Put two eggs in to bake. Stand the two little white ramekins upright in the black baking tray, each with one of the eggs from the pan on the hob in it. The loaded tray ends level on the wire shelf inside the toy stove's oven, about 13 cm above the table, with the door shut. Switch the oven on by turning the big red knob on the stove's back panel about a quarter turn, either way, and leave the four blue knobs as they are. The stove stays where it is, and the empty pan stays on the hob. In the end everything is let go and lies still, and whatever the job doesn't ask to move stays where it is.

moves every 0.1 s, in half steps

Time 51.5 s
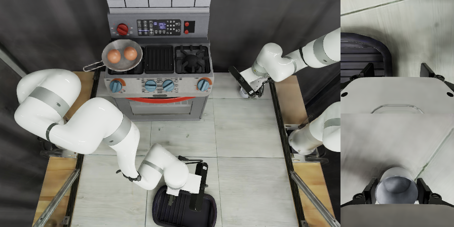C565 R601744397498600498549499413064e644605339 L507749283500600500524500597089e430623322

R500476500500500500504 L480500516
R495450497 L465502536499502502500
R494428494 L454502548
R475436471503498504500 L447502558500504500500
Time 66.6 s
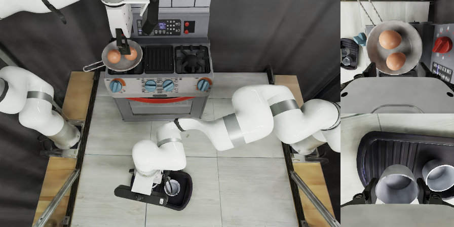C565 R483731285498599488598500480064e587648314 L468640378502600500503500600082e375605338

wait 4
R498512499 L500512500500500500494
R498524499 L500522500500500500494
R500546500 L498540499500500500488
R501562498 L498550499500500500488
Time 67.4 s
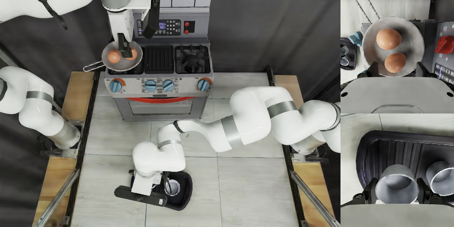C565 R481737285497599488598501480064e586650314 L469646378503600500503500600073e373605338

R503552499 L495544497499500502491
R504536500 L495528497
R500514500 L498512499
R502506501 L500504500
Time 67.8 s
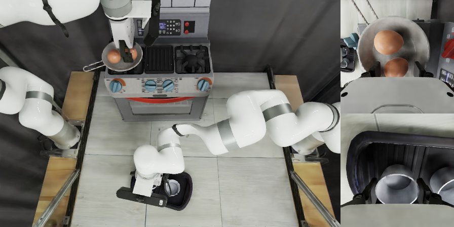C565 R482743285498599488598500480064e585653314 L468651378502600500503500600067e371605338

hold
hold
hold
hold
R500502500500500500519 L500500500500500500494
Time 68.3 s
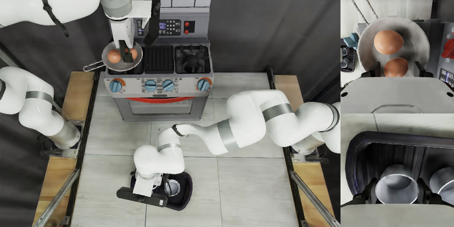C565 R482743285498599488598500480065e585653314 L468651378502600500503500600066e371605338

R500502500500500500519 L498500499500500500494
R500500500500500500515 L500500500500500500488
R500500500500500500505 L500500500500500500488
L500500500500500500488
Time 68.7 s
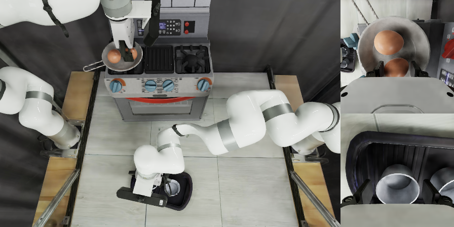C565 R482743285498599488598500480081e585653314 L468651378502600500503500600053e371605338

L500500500500500500488
L500500500500500500488
L500500500500500500488
L500500500500500500494
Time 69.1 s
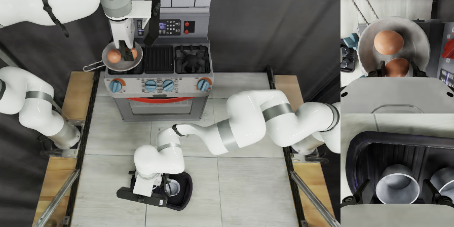C565 R482743285498599488598500480081e585653314 L468651378502600500503500600049e371605338

L500500500500500500494
R500488500 L500488500500500500494
R500476500 L500476500500500500504
R500444500 L502450496
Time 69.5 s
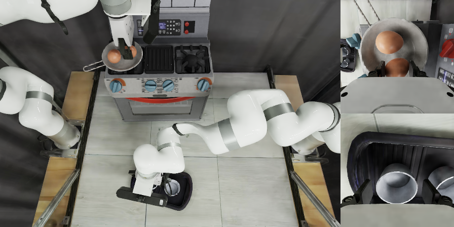C565 R483740285499599488598499480081e587650314 L468647378502600499503501600049e372605338

R502418501501500503500 L505432491
R521410516507508513500 L514450465
R546418529513514518500 L518478437
R581432543517518518500 L521508402
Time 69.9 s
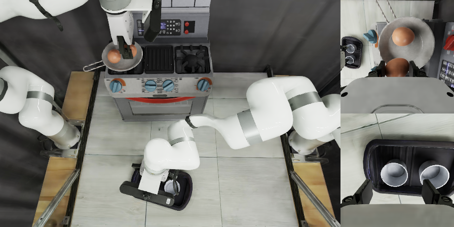C565 R487722289487599495596512473081e598633313 L470640368503600500501500600049e374605338

R591440551519524524500 L523524385
R604440560523526526500 L523542376
R611436564524526527500 L525550377
R610436566522526527500 L526566383
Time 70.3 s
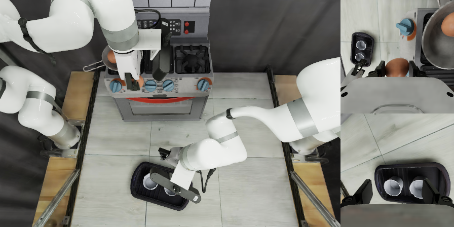C565 R506709300467593516584537460081e623612315 L476648344503600500501500600049e372605336

R605438567521526529500 L529578391
R602440568521526529500 L529590400
R599438564519524528500 L530596405
R591440558517522527500 L529600411
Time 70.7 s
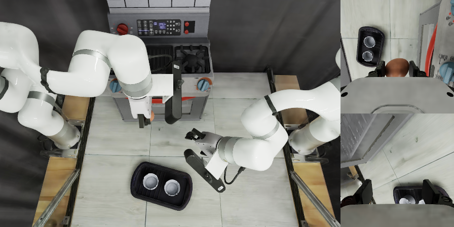C565 R526696316453579540563562453081e645604328 L484665323504600500502500600049e376605335

R588444552517520527500 L529604416
R572456539514516521500 L529608420
R558464531511512517500 L530610423
R536476522508508511500 L529610425
